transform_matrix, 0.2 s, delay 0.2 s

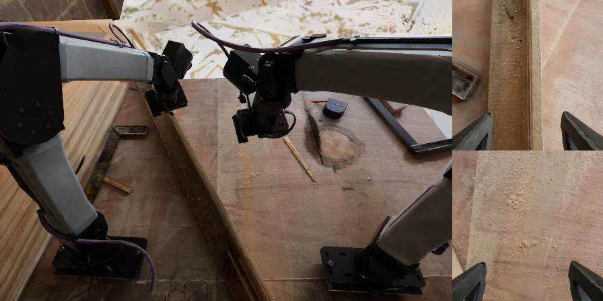R 268 -52 153, 25 6 -97, 26 -97 1, 64. L 417 222 110, 47 30 -83, 51 -86 -2, 52. Camera -82 -1 571, 59 4 -81, 5 -100 -2
right matrix: 0.933 0.261 0.248 0.268 0.254 -0.965 0.058 -0.052 0.255 0.009 -0.967 0.153; gripper: 0.064
left matrix: 0.715 0.514 0.474 0.417 0.418 -0.858 0.300 0.222 0.561 -0.017 -0.828 0.110; gripper: 0.052

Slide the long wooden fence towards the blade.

right matrix: 0.905 0.350 0.241 0.235 0.342 -0.937 0.077 -0.003 0.253 0.012 -0.967 0.150; gripper: 0.058
left matrix: 0.714 0.515 0.475 0.417 0.417 -0.857 0.302 0.222 0.562 -0.017 -0.827 0.110; gripper: 0.051
